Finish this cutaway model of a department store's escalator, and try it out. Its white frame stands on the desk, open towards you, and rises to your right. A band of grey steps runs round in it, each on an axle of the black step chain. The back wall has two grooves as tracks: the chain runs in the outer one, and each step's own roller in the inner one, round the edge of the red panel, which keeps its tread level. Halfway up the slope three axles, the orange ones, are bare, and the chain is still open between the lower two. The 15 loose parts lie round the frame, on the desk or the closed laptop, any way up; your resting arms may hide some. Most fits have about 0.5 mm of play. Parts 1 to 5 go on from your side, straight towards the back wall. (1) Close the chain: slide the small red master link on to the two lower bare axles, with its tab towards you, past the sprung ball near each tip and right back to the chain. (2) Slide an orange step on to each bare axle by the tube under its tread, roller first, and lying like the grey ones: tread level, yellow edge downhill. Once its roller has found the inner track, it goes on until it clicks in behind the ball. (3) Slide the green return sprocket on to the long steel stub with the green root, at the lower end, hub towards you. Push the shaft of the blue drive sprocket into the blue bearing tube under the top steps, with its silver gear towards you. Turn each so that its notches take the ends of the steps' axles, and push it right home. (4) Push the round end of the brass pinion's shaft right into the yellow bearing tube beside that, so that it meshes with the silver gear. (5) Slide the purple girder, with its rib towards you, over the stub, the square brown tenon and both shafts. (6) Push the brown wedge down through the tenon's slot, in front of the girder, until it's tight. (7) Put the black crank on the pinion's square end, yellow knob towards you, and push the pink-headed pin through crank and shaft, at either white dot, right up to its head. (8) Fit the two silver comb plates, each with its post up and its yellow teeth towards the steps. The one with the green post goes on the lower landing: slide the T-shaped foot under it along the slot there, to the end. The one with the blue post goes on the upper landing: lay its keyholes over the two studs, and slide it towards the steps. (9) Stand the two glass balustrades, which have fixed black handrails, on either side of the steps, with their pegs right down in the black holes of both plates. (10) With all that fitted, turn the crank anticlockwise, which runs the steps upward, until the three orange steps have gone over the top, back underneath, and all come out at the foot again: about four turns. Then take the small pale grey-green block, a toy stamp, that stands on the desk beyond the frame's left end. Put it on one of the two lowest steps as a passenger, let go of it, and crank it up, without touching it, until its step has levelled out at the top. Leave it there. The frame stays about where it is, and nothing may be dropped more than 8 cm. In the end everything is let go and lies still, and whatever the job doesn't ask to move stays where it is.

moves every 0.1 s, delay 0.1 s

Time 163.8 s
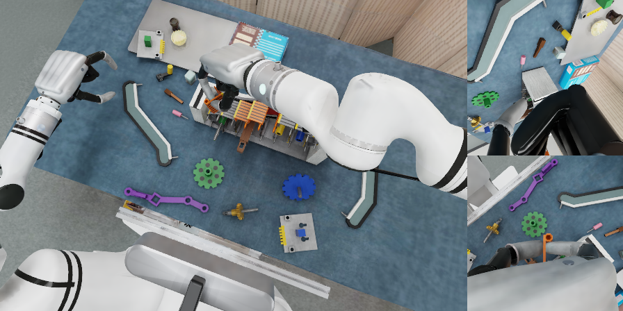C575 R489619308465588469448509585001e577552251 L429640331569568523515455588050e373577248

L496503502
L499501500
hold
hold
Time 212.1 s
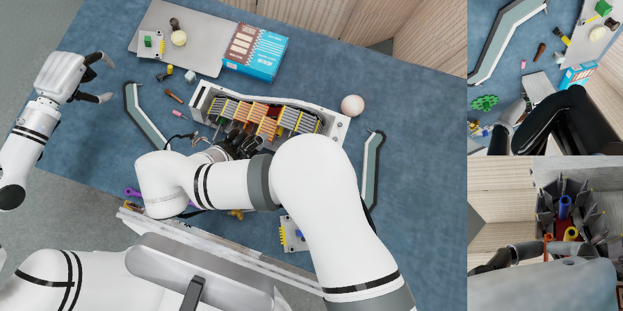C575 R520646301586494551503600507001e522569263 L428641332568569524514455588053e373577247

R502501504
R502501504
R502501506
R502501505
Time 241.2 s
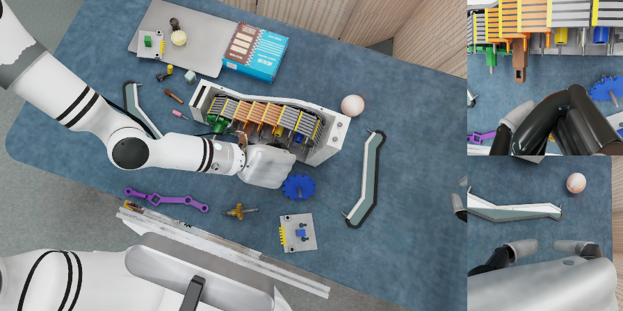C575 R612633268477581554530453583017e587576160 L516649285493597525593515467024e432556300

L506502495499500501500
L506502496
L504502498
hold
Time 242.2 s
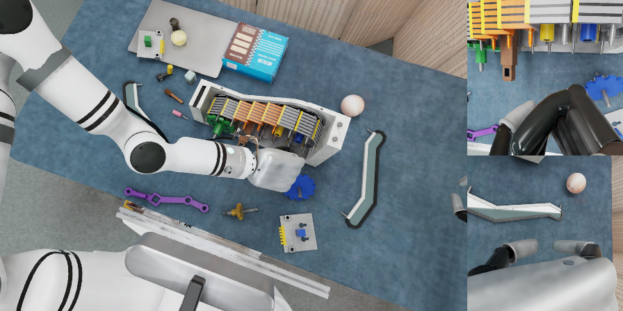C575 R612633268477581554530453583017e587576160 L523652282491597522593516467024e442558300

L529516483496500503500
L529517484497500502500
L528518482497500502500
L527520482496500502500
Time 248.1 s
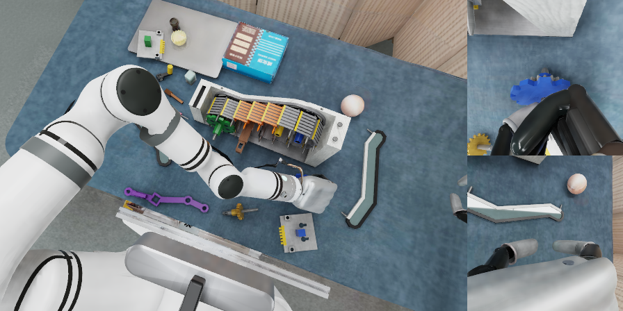C575 R611634268476581554529453583017e601562186 L544678273485598513593518467009e465580291

hold
L500491500
L500481500
L498469503498499500495
L494463506495498500495
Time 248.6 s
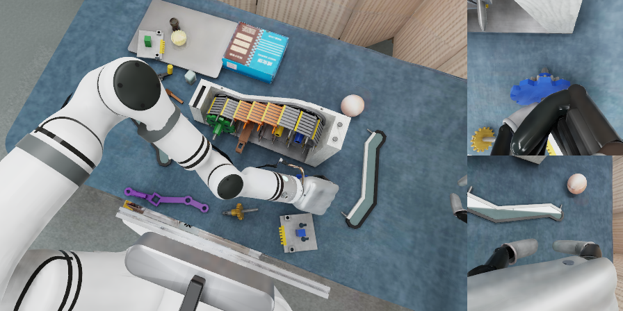C575 R611634268476581554529453583017e601562186 L543672272484598511593518467009e463574293

L492468506489497500495
L490477506484496500495
L488482507483496500495
L488483506482496500495
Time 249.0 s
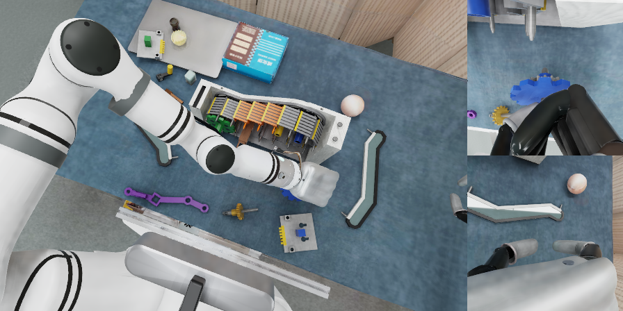C575 R612634268476581554529453583018e601562186 L538662272484598489594512468009e453569298

L489482507482495501495
L489483506482495501495
L489483505482495500495
L488483505482495501495
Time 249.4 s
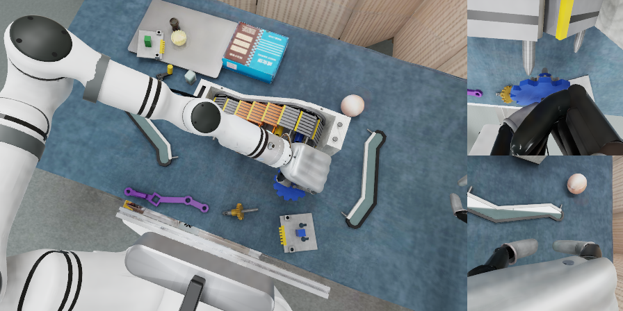C575 R612634268476581554529453583018e601562186 L534655274486592463596504473009e439574300

L489483505482495501495
L489483505482495500495
L489483504481495500495
L489483503481496501495
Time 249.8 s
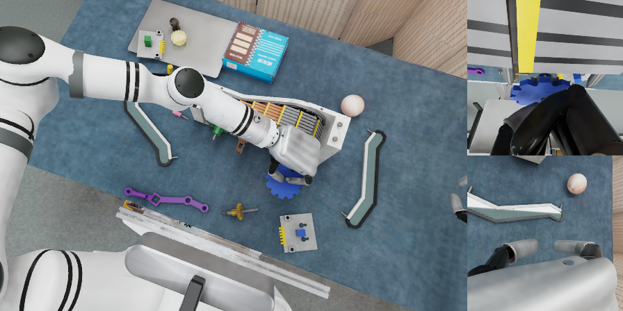C575 R612634268476581554529453583018e601562186 L529649275489579440598498479009e431578299

L489483502481496501495
L489483502481495500495
L489482502481495500495
L489482503481495500495
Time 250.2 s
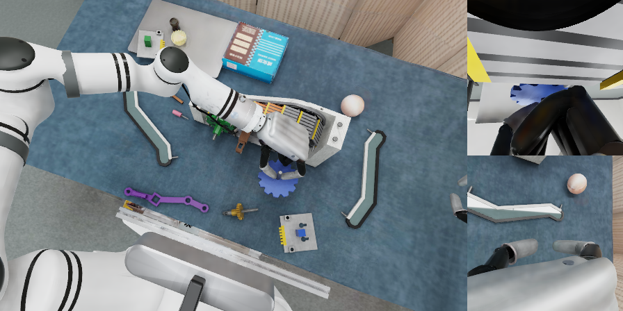C575 R612634268476581554529453583018e601562186 L524642276493560420599494487009e427581298

L488481503481496500495
L488482503481496500495
L490483502487497500495
L491485502492498500495
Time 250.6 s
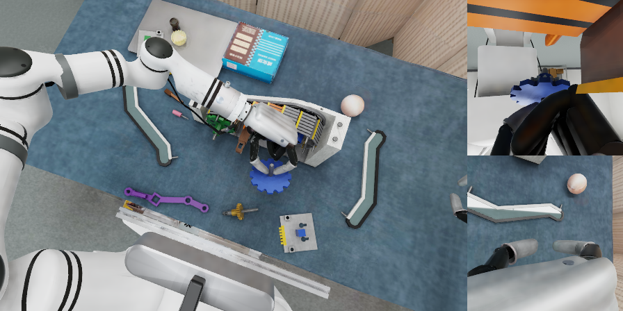C575 R612634268476581554529453583018e601562186 L519636277498539408600492494009e424584297

L495489502496499499495
L498495502
L500497501
L500498501
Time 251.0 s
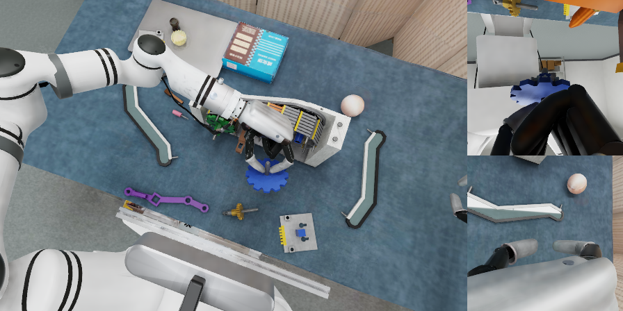C575 R612634268476581554529453583018e601562186 L517634277499536407600492495009e423584296

L500498501
L501498501
hold
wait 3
R490501501499500506516
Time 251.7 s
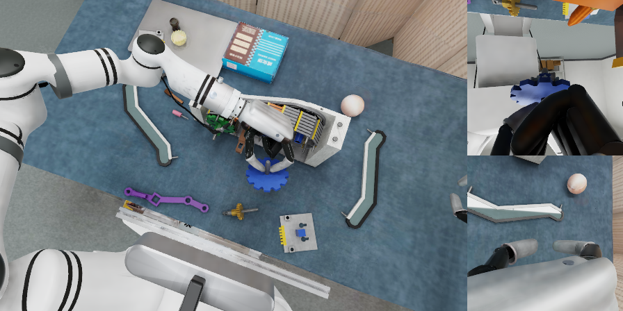C575 R612634268476581554529453583018e601561186 L518634277499536407600491495009e423584296

R480503501497500512516
R472504501496499517508
R470504500496499519500
R469505501495500519500
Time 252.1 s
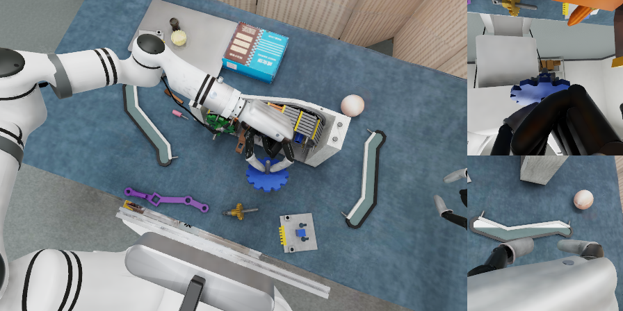C575 R602635268459576550538465586029e601558187 L518634278499536407600491496009e423584296

R469505501495500519500
R469505501496499519500
R469505500496499518500
R468505501496499518500
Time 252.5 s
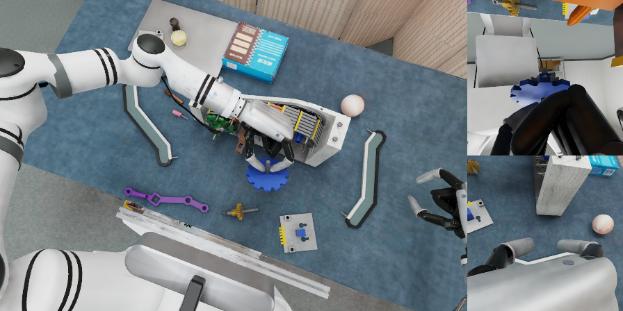C575 R589637268439566544545482588029e601555189 L518634278499536407600491496009e423584296

R469505501495499519500
R469505500495499519500
R469505500496499518500
R467505501496499519500
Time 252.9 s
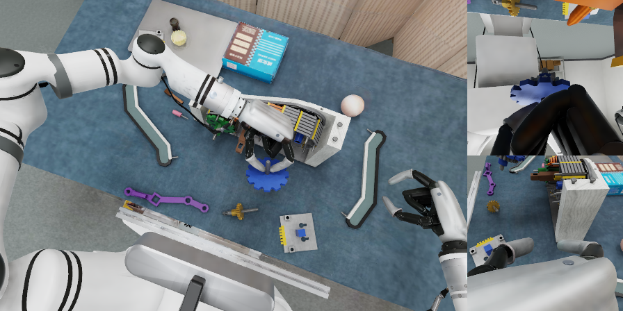C575 R577638268423550540546501589029e602554191 L518634277499536407600491495009e423584296

R466505501496499519500
R466505501496498519500
R466505501496498519500
R467506501496498518500
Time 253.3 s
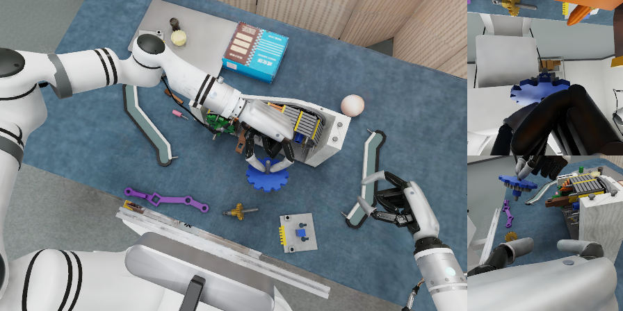C575 R564640268411530536542520588029e602557194 L518634277499536407600491495009e423584296

R467506500495499519500
R467505500495499519500
R467505500496499519500
R467505500496498518500
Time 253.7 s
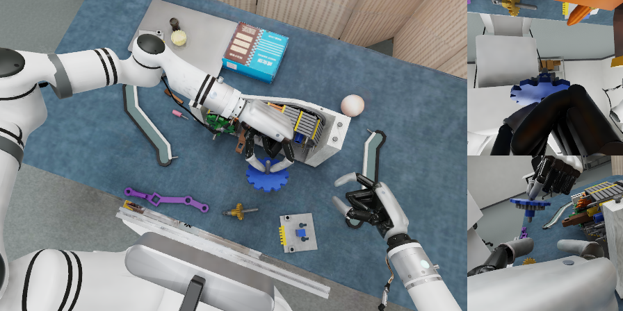C575 R551642268406507534534537586029e603563197 L518634277499536407600491495009e423584296

R467506500496498518500
R466505501496498519500
R466505500496499519500
R465504501496499518500
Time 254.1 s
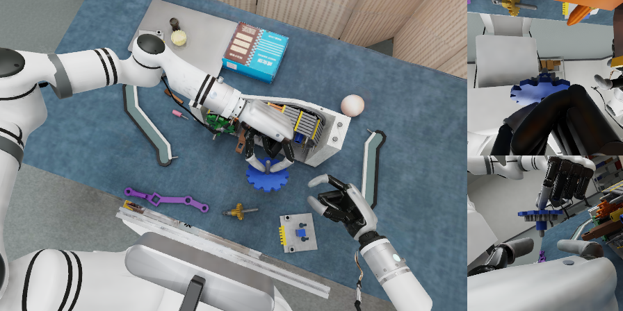C575 R540644268407486533523549584029e602571200 L518634277499536407600491495009e423584296

R465504501496499518500
R477502501498498511500
R481499502499498506500
R482496505499500505500
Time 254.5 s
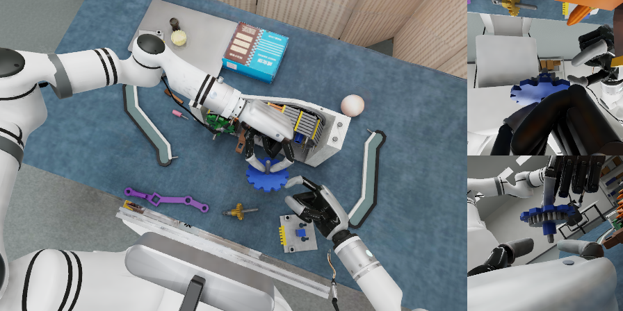C575 R529645268411470533511557581029e601579204 L518634277499536407600491495009e423584296

R480495506499500506500
R488497504500500504500
R490496504
R491495504
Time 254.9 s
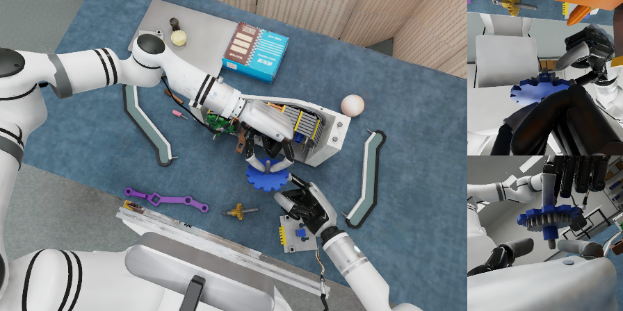C575 R523644270412467533509558581029e600582205 L518634277499536407600491495009e423584296

R491494504
R492496504
R494497503
R494497502
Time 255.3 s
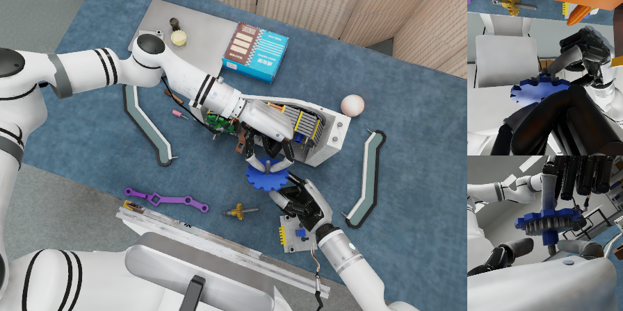C575 R521642271412466534509558581029e600583205 L518634277499536407600491495009e423584296

R493497503
R492496503
R494496502
R496497501
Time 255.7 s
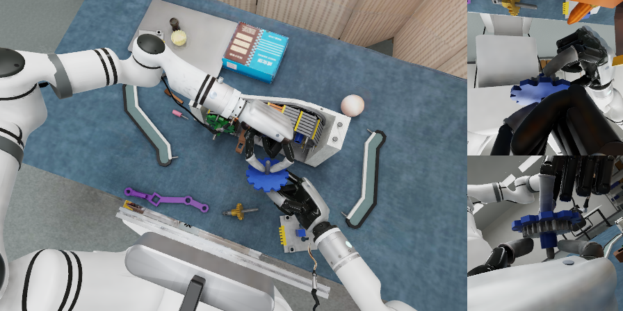C575 R519642272412467534509558581029e599584206 L517633277499536407599491495009e423584296

R496497500
R496497500
R496497500
R497497500
R497497500
